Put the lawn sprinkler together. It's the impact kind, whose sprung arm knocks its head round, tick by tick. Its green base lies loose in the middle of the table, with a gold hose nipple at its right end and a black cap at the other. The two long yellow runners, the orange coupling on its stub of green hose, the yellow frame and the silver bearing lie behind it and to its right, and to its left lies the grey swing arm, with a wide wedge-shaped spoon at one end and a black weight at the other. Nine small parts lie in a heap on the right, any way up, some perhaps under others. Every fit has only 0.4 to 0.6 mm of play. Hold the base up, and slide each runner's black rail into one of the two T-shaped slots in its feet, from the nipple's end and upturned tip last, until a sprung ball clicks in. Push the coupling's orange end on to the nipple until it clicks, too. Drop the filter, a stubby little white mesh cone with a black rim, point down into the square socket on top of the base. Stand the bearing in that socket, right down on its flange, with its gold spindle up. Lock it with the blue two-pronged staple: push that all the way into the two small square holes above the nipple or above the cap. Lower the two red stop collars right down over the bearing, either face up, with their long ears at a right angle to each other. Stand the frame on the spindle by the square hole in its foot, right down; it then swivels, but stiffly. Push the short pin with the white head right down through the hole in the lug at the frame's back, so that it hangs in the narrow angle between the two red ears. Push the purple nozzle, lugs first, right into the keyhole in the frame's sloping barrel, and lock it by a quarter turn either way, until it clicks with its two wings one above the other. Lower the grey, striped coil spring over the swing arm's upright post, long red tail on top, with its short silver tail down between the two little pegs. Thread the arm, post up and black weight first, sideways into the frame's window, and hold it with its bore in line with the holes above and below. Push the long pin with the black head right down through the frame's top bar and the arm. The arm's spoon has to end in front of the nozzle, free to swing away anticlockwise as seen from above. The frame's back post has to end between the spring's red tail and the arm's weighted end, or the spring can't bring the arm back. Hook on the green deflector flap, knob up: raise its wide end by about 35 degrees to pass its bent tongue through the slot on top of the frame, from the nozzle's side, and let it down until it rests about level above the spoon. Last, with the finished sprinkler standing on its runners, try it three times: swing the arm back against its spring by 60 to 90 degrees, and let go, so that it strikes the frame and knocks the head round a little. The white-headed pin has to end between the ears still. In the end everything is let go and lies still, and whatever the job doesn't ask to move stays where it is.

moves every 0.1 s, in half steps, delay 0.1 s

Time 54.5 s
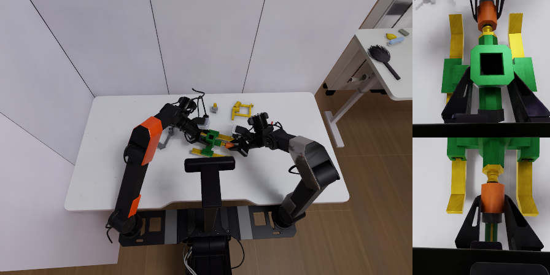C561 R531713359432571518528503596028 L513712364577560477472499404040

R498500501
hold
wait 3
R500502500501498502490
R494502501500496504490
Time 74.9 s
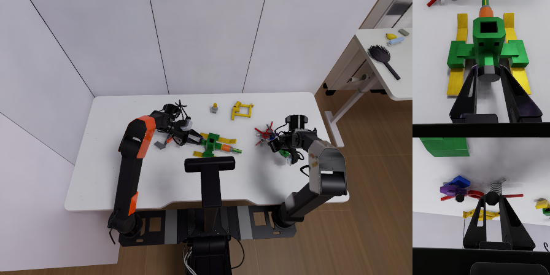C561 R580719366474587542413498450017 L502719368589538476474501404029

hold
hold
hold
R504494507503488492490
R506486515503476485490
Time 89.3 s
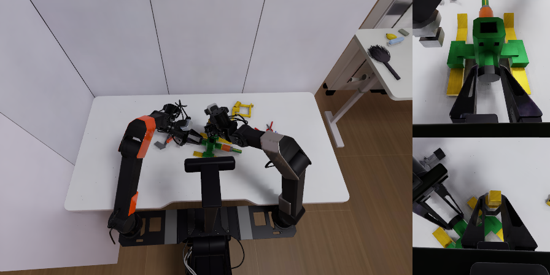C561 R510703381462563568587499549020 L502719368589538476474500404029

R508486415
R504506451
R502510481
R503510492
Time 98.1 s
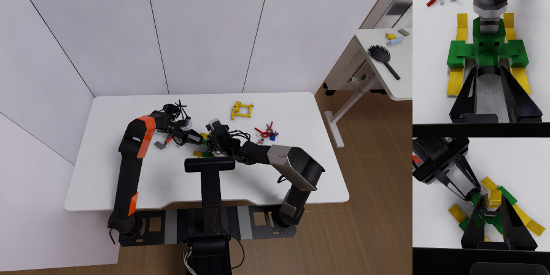C561 R511703367461560570587500549020 L502720368589538476474500404029

R498480501
R498480501
R498480501
R498482501
R498486501
R498488501
R498488501
R498492501
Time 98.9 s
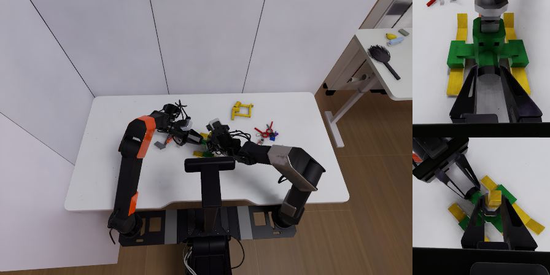C561 R511703367461560570587500549020 L502720368589538476474500404029

R496494502
R498496501
hold
hold
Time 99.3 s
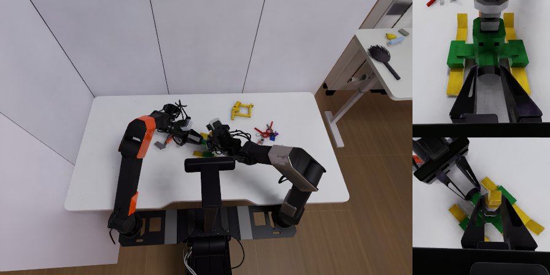C561 R511702367461560570587500549020 L502720368589538476474500404029

hold
R499496498499502498490
R499498498
R500500500498502496490
R502504499
R500504500
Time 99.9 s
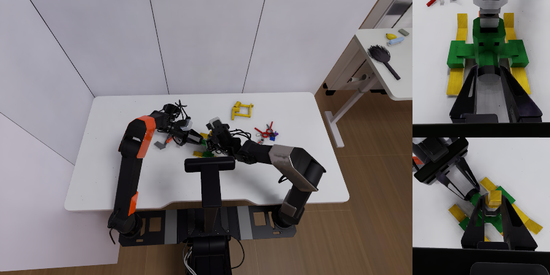C561 R511701367462560570588500548020 L502720368589538476474500404029

R499506498
R500506500
R499504498
hold
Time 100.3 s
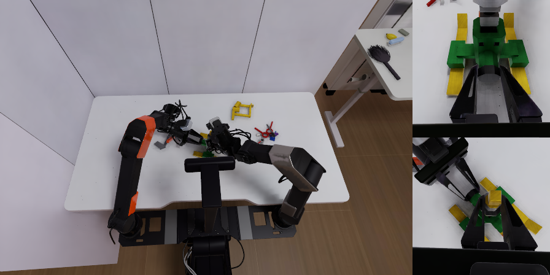C561 R511701367462560570588499548020 L502720368589538476474500404029

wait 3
R500504500
R502506499
R502508499
R502510499
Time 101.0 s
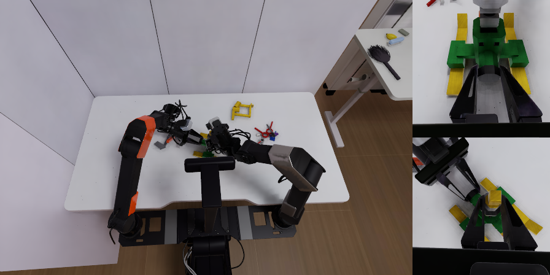C561 R511701367462560570588499548020 L502720368589538476474500404029

R502512499
R502514499
R504516500
R505516502
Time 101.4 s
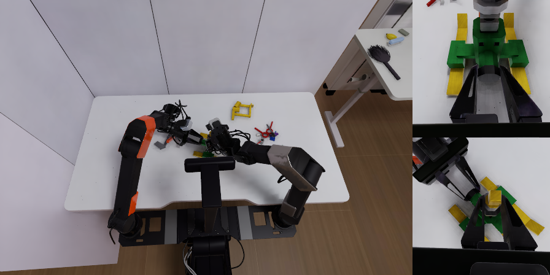C561 R511702367462560570588500548020 L502720368589538476474500404029

R505514502
R505516502
R504516500
R506514499
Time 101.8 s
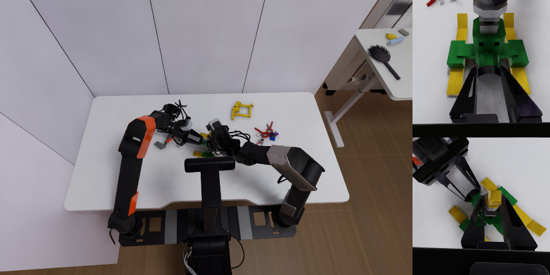C561 R510703368461559571588500548020 L502720368589538476474500404029

R506512499
R504512500
R504510500
R504510500
R504510500
R504510500
R504510500
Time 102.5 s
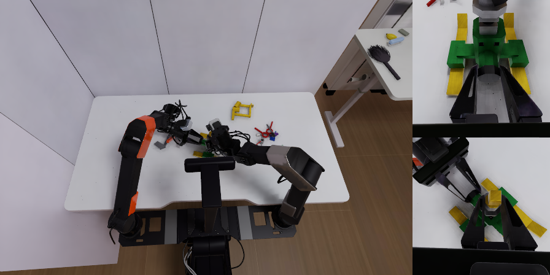C561 R510703368461558571588501548020 L502720368589538476474500404029

R504510500
R504508498
R504508498
R504508498
R504508498
R504508498
R504508498
R504508498
R502502499
R501498497500500500490
R499492498
R497486499
R497482499
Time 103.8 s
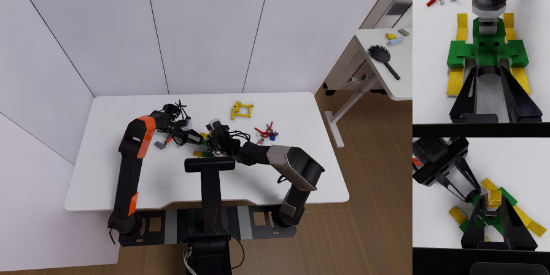C561 R510703368461559571588501548020 L502720368589538476474500404029

R496480500502500504490
R496482500503500505490
R494482501503500505490
R494482501503500505490
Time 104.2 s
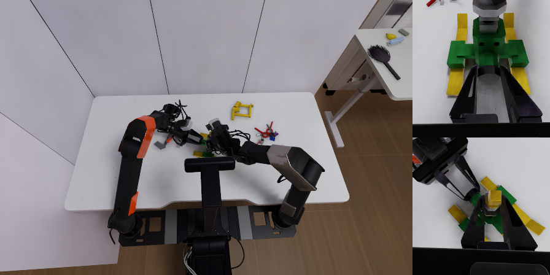C561 R511703368462560570588500548020 L502719368589538476474500404029

R496482500503498505490
R494482501503498505490
R496482502503500505490
R496484502
R496486500
R496488502
R496490502
R496492502
R496492502
R498494501
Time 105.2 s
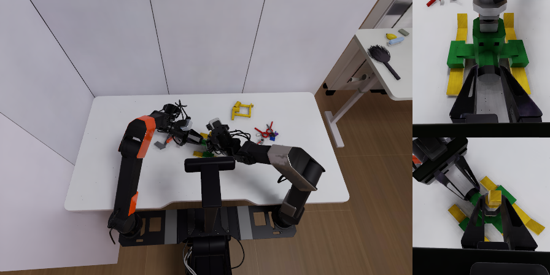C561 R511703368462560570588500548020 L502719368589538476474500404029

hold
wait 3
R502500499
R502498499501500497490
R503498496
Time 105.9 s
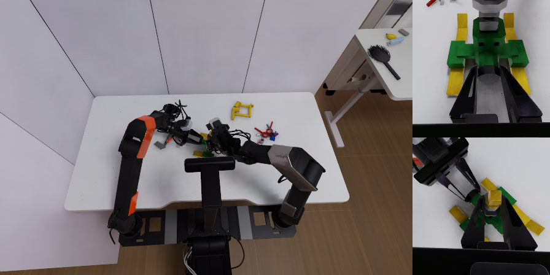C561 R511702368461560570588501548020 L502719368589538476474500404029

R500498496498500496490
R501500497
hold
hold
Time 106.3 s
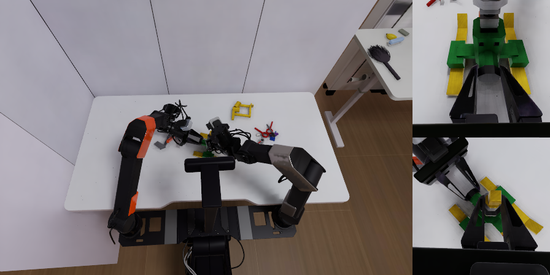C561 R511701367462561570588500548020 L502719368589538476474500404029

hold
R501504497501500497490
R503506496503498496490
R501510497
R501514497
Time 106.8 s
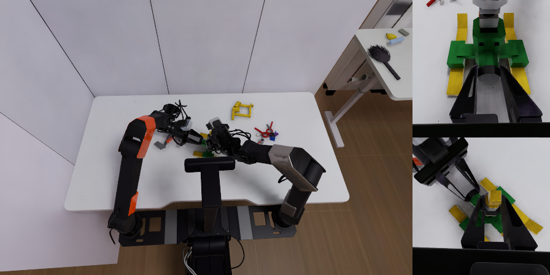C561 R511701367462560570588500548020 L502720368589538476474500404029

R501514497
R501516497
R502516499
R502516499
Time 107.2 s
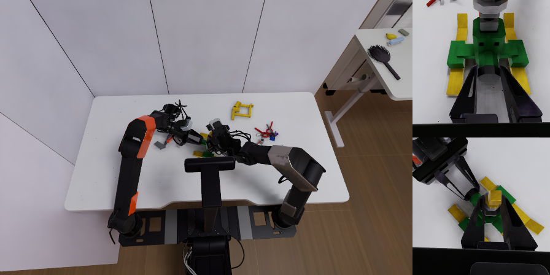C561 R511702367462559571588500548020 L502719368589538476474500404029

R503516501
R504516503
R504514503
R503514501
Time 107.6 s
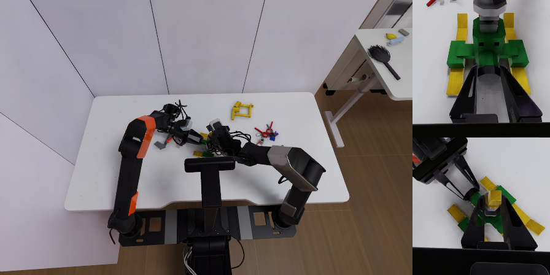C561 R511703367461559571588500548020 L502720368589538476474500404029

R502514499
R502514499
R502514499
R502514499
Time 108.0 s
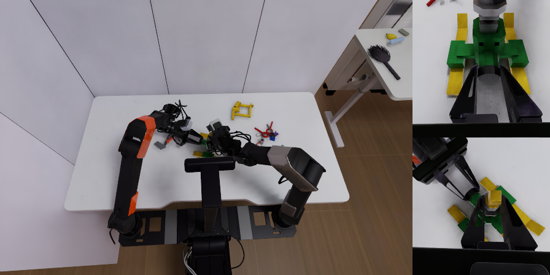C561 R511703367461558571588500548020 L502720368589538476474500404029

R502512499
R502512499
R502512499
R502512499
R502512499
R502512499
R502512499
R502510499
R502510499
R500510500
R500510500
R500508500
R500510500
R500508500
R500508500
R500508500
R500508500
R500510500
R500508500
R500508500
R500502500
R500496500
R499490498
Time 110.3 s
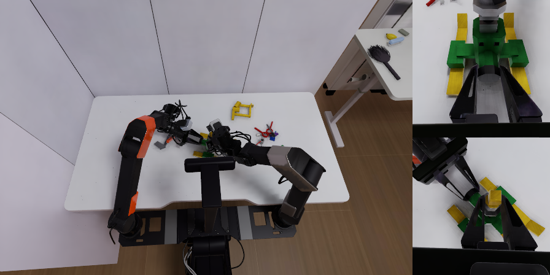C561 R511703367461558571588499548020 L502720368589538476474500403029

R498484496501500502490
R496480497
R497476499
R498476501
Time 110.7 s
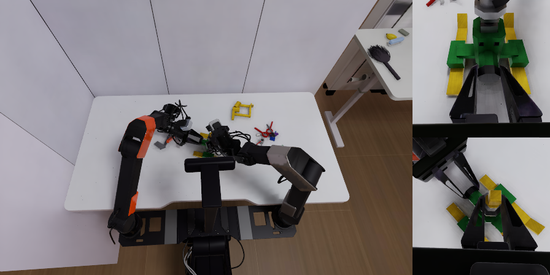C561 R511704367462560570587499548020 L502720368589538476474500404029

R498478501
R498480501
R498480501505500504490
R498480501505500504490
R499482498
R500486500
R500488500
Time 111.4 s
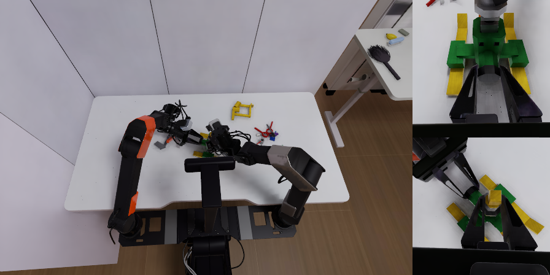C561 R511703367462560570587499548020 L502720368589538476474500404029

R500490500
R500494500
R497496499
hold
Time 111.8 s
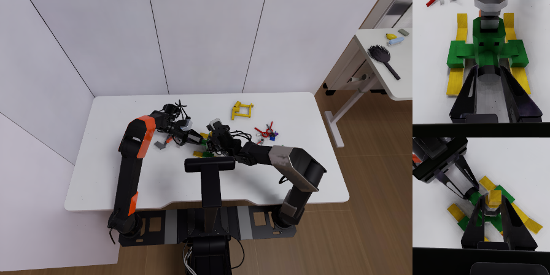C561 R511702367462559571588499548020 L502720368589538476474500404029

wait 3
R501502502
R501506502497502499490
R504508503
R505508504496502497490
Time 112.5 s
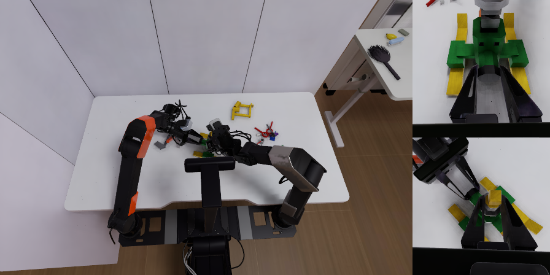C561 R511702367462559571587499548020 L502720368589538476474500404029

R505508504
R501506502
R501506502
R501506502
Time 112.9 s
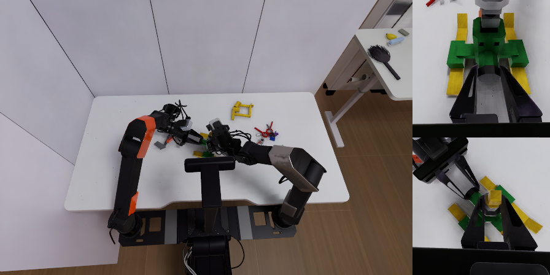C561 R511702367462560570588499548020 L502720368589538476474500404029

R501506502
R501504502
hold
hold
hold
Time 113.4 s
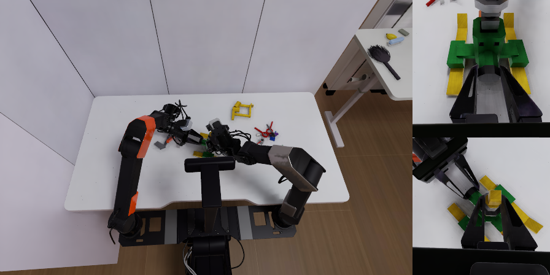C561 R511702367462560570588499548020 L502720368589538476474500404029

hold
R500502500
R502506499
R502508499
R502510499
R502512499
R502512499
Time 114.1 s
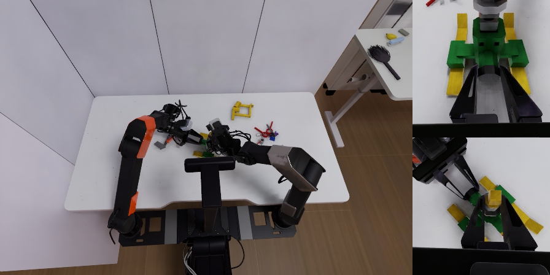C561 R511703367462560571588499548020 L502720368589538476474500403029

R502512499
R502512499
R502510499
R502510499
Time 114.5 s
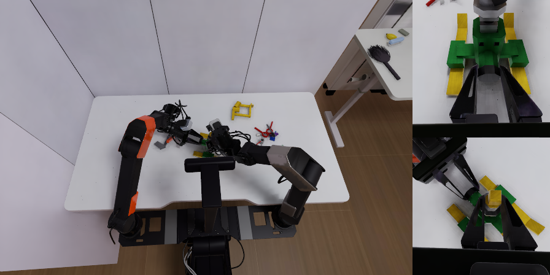C561 R511703367462560571588499548020 L502720368589538476474500403029

R502510499
R502510499
R502510499
R502510499
R502510499
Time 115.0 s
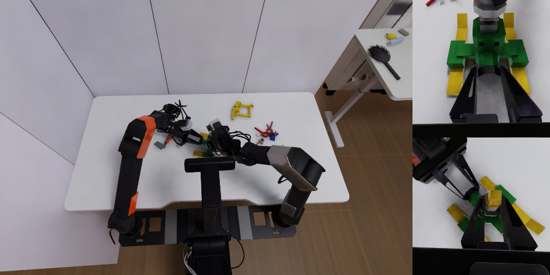C561 R511703367462559571588499548020 L502720368589538476474500403029

R502510499
R502510499
R502510499
R502510499
R502510499
R502510499
R501508497
R503506496
R502506495
R499504494
R499496494
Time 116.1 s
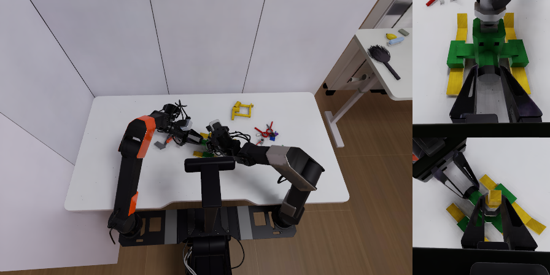C561 R511705367462560570588499548020 L502720368589538476474500403029

R502492495
R502492495
R502494495
R501496497
R501500497
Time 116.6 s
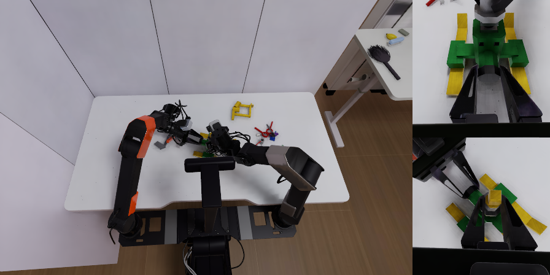C561 R511705367462560570588499548020 L502720368589538476474500403029

R502500499
R503502501
R502500499
R499500498
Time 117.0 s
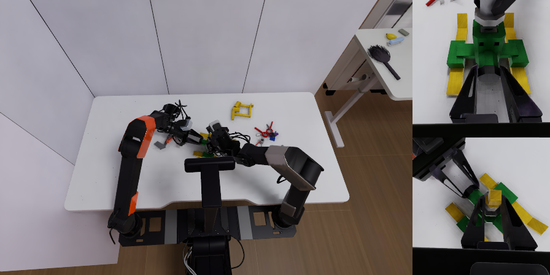C561 R511706367462560571588499548020 L502720368589538476474500403029

hold
R499496498
R501494497
R499492498
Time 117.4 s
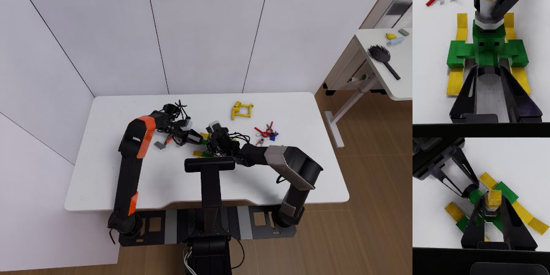C561 R511707367462560570588499548020 L502720368589538476474500403029

R499492498
R499494498
R499496498
R499496498
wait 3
R500502500500500500507
R497508499
R497514499
R499522498
R501520497
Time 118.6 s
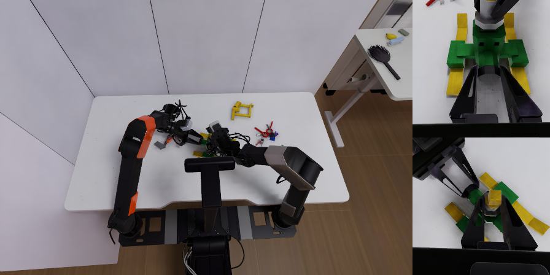C561 R511707367462560571588499548020 L502720368589538476474500403029

R501516497
R499516498
R499514498
R499514498
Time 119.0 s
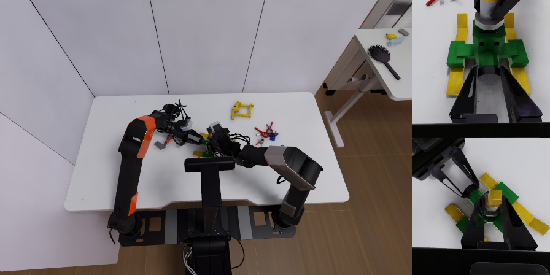C561 R511707367462559571588500548020 L502720368589538476474500403029

R499514498
R499512498
R500510500
R500510500
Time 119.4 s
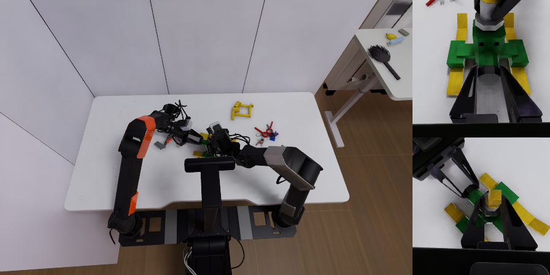C561 R511707367462559572588499547020 L502720368589538476474500403029

R500508500
R500508500
R500508500
R500506500
R500506500
R500504500
R500504500
hold
R503504501500500500504
R504506503
R502510504
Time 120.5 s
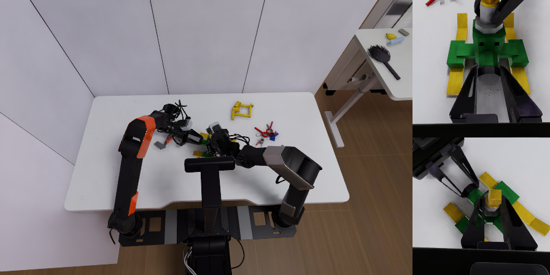C561 R511708367462559571588499547020 L502720368589538476474500403029

R501510502
R500508500
R500506500
R500506500
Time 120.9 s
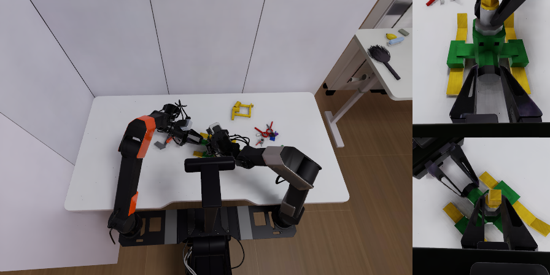C561 R511709367462558572588499547020 L502720368589538476474500403029

R500506500
R500506500
R500506500
R500506500
R500506500
R500506500
R500506500
R500506500
R500506500
R500506500
R500506500500500500514
R500506500500500500512
R504506498499500498508
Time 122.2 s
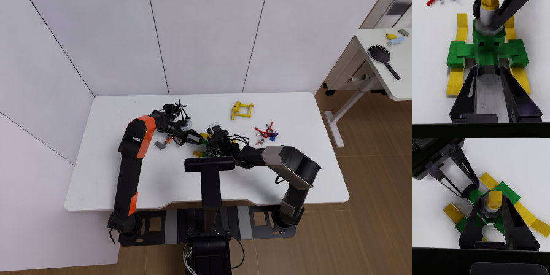C561 R511709368462558572588500547027 L502720368589538476474500403029

R505506497
R505506497
R505506497
R505504497
R505504497
R508494485
R513484473
R530472467
